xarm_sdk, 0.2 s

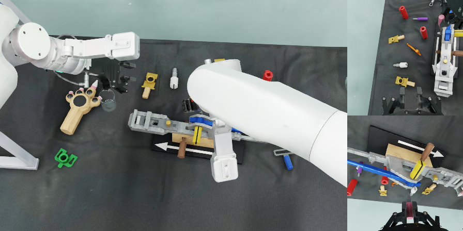R 562 19 167, 37 10 -92, -28 96 -1, 10. L 620 179 183, 32 -59 -74, -94 -9 -33, 21. Camera 141 45 955, 45 4 -89, 8 -100 0
right.set_servo_cartesian([562.0, 18.8, 166.7, -179.4, 22.6, -163.8])
right.set_gripper_position(123)
left.set_servo_cartesian([620.2, 178.5, 182.7, -156.1, -35.8, -98.9])
left.set_gripper_position(255)

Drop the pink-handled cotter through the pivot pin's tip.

right.set_servo_cartesian([561.8, 18.0, 161.5, -179.3, 22.5, -163.8])
right.set_gripper_position(0)
left.set_servo_cartesian([620.2, 178.4, 182.7, -156.1, -35.8, -98.9])
left.set_gripper_position(254)
